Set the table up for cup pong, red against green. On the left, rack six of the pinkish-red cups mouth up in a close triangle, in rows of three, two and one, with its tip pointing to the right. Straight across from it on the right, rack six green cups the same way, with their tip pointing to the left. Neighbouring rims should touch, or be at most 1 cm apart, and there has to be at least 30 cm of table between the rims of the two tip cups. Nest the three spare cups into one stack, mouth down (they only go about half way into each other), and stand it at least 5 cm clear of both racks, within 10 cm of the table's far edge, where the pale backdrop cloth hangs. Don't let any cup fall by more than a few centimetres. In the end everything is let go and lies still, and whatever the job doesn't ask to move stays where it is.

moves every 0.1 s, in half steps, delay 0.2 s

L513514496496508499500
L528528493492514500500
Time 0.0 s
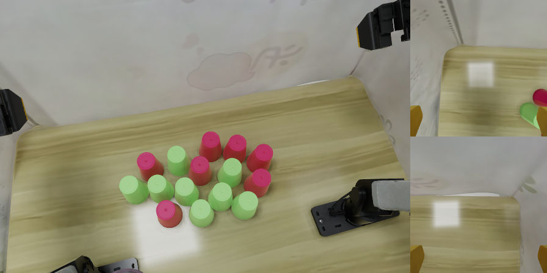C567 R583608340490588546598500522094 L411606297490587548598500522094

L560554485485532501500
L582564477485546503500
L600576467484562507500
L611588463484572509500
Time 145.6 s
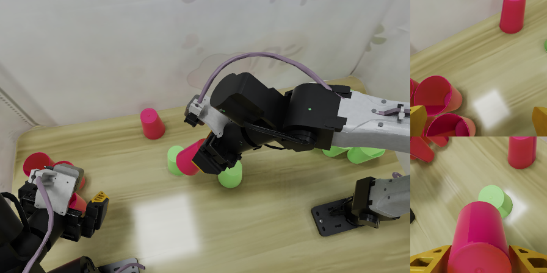C567 R497641294435576503544535583045 L439644279514562577595514471086

R534452470456500579490 L629466509538568442500
R535446468461488574490 L623464496528574448500
R536442464464480568490 L618464482521576455500
R534440464471472555490 L610452471513576466500
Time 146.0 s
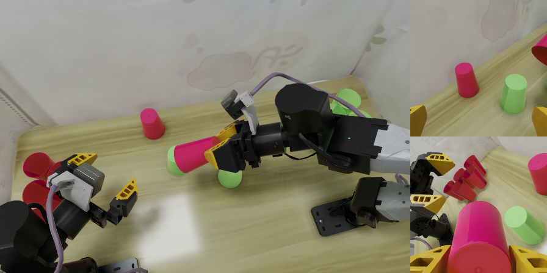C567 R501635293408540500526561575045 L455638286547528584586507449086

R531442465477468546490 L605440463509578473500
R522452470484472531490 L596442460506570479500
R516474472487476516490 L585456460499562485500
R510490482489484504490 L561472469494542491500
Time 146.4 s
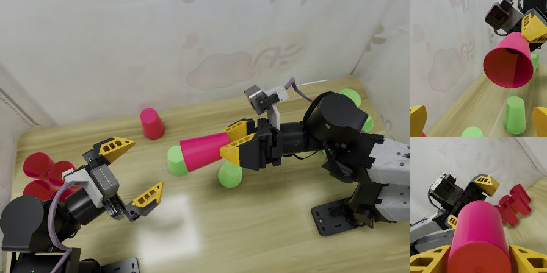C567 R505623290401499488491570570045 L473626285580501561560509421086

R506494491493492503490 L540474483495524495500
R505496497494496501490 L520472494501510496500
R504496501 L508468500507504497500
R504494503 L501470504509500498500
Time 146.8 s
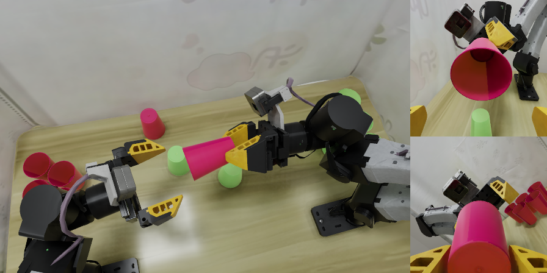C567 R506620287403491478479572566045 L485625279593497537537501407086

R503494505 L501470504508500500500
R502494502 L501472504508500500500
R502494502 L501472504508500500500
R502494500 L500480502506500499500
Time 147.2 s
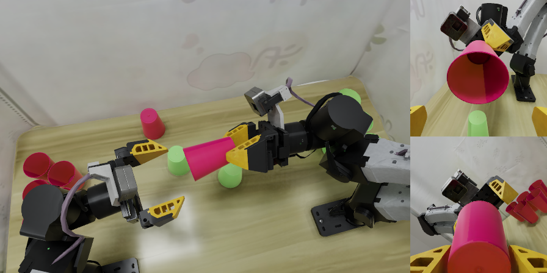C567 R506620287403491478479573565045 L486624279593497536536501407086

R502494500 L500490502
R502494500 L500494502
R502496500 L500496502
hold
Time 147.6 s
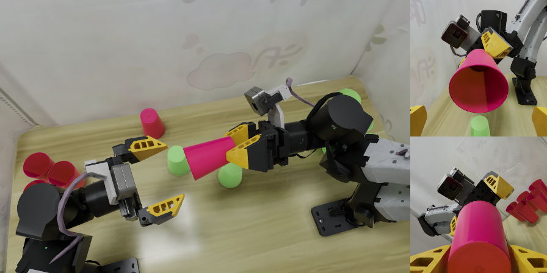C567 R507620287403491478479574564045 L486621279593496536536503407087

hold
hold
L507498503502500500500
L515498507504498503500
L530496514
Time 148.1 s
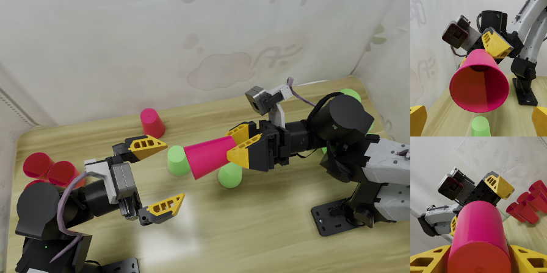C567 R507620287403491478479574564045 L486621280593495535535503407087

L540494522501494504500
L539498528497492504500
L533498529500488502500
L518502522500488500500
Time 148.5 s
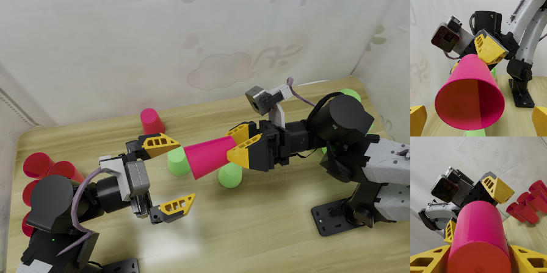C567 R507620287403491478479574564045 L492620280595497532532504405087

L507500516502490500500
L500498512502492500500
L498498508
L499498506
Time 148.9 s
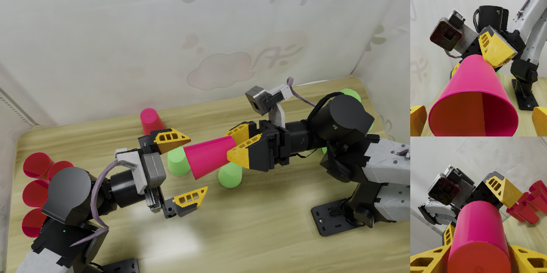C567 R507620287403491478479574564045 L496621283594498534534502406087

hold
hold
hold
hold
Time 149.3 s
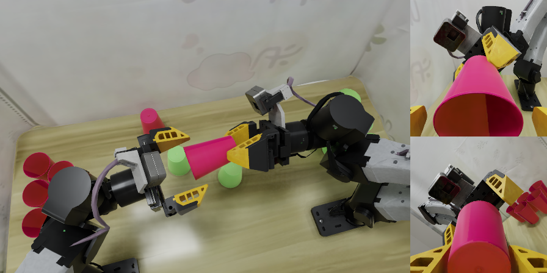C567 R507620287403491478479573564045 L496621283593498536536503407087

hold
hold
L500500498500500500461
L500500498500500500461
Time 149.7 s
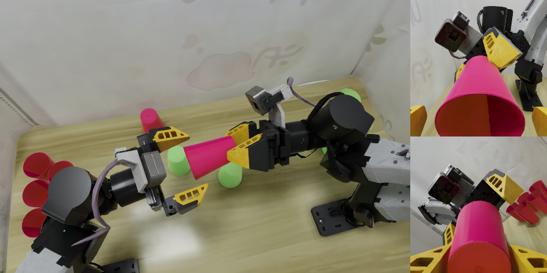C567 R507620287403491478479573564045 L496621284593498536536504407087

L500500500500500500481
L500500500500500500490
L500500500500500500490
L500500500500500500490
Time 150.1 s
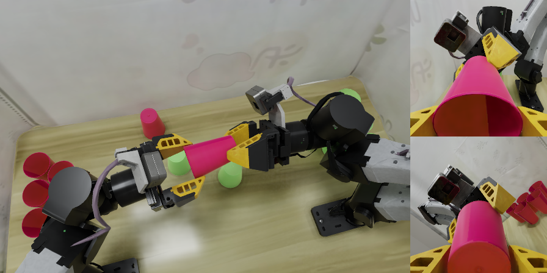C567 R507620287403491478479573564045 L496621283593498536536504407059

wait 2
R504492503504502501526 L491502502498498502490
R511486508507502503526 L481502504497494504490
R500486522516510499515 L465506512496486511490
R486492532524518492500 L451502521499476518490
R460504539541526477500 L437502532500468533490
